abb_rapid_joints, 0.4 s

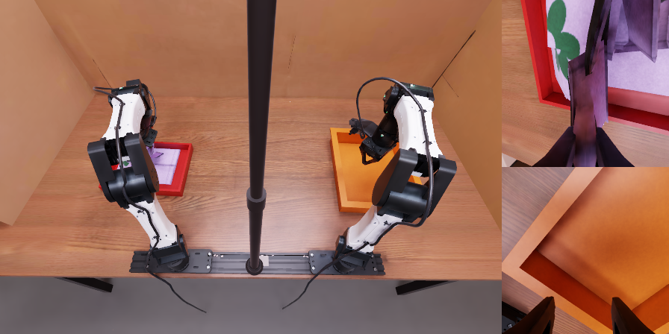R joints -17 95 89 -85 0 -58, 276 -337 195, 0 0 -100, 65 -76 0, 36. L joints 16 101 88 -69 -24 23, 320 413 172, 1 42 -91, -10 -90 -42, 12. Camera -190 30 845, 55 0 -84, 1 -100 0
T_ROB_R: MoveAbsJ [-17.1,94.8,89.5,-84.9,-0.1,-57.9], vmax, fine, tool0;
T_ROB_R: g_MoveTo 36.1;
T_ROB_L: MoveAbsJ [16.0,101.0,87.8,-69.1,-24.0,23.1], vmax, fine, tool0;
T_ROB_L: g_MoveTo 11.7;

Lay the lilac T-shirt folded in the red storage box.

T_ROB_R: g_MoveTo 36.2;
T_ROB_L: MoveAbsJ [5.1,99.7,74.6,-61.6,-33.1,8.7], vmax, fine, tool0;
T_ROB_L: g_MoveTo 0.0;
